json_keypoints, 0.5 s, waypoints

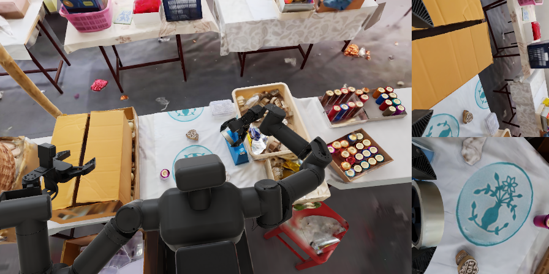R 433 -158 141, -6 51 -86, 84 49 23, 92. L 270 439 424, 75 -29 -59, -38 -93 -2, 108. Camera -193 -15 1288, 49 -3 -87, -10 -99 -2
{"right": {"points": [440.8, -219.7, 244.2, 385.7, -185.3, 128.8, 480.4, -130.9, 154.2]}, "left": {"points": [180.1, 474.2, 495.0, 245.8, 379.6, 422.5, 294.2, 498.1, 424.8]}}

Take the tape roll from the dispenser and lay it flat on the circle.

{"right": {"points": [373.8, -113.4, 221.6, 377.9, -109.5, 96.5, 412.2, -51.5, 119.8]}}
